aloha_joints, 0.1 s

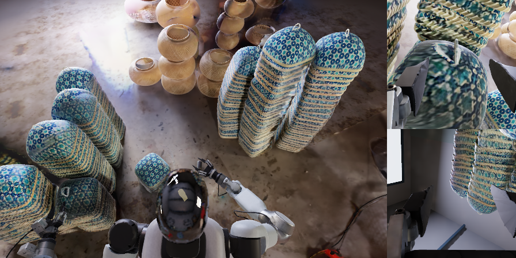R joints -41 51 -28 76 -147 -34 16, 501 -19 318, 57 82 -1, -82 56 -14, 59. L joints 140 -78 -99 -111 -84 12 34, 136 637 539, 91 25 -32, 36 -86 35, 62. Camera -92 -34 1604, 55 3 -83, 5 -100 0
[2.451, -1.363, -1.720, -1.943, -1.462, 0.206, 0.598, 0.67, -0.709, 0.891, -0.480, 1.321, -2.573, -0.589, 0.284, 0.64]

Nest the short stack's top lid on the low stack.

[2.421, -1.326, -1.701, -1.946, -1.459, 0.202, 0.539, 0.37, -0.709, 0.891, -0.480, 1.321, -2.573, -0.589, 0.284, 0.65]
